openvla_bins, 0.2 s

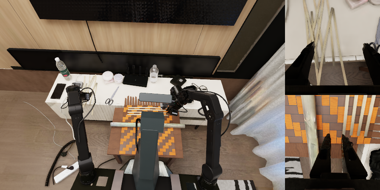R 174 113 1045, -38 51 77, 2 -83 56, 14. L -407 -19 1106, 7 -34 94, 99 9 -5, 80. Camera 1049, 1 -56 -83

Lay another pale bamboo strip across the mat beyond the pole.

128 128 128 128 128 128 36 106 122 131 137 114 107 210
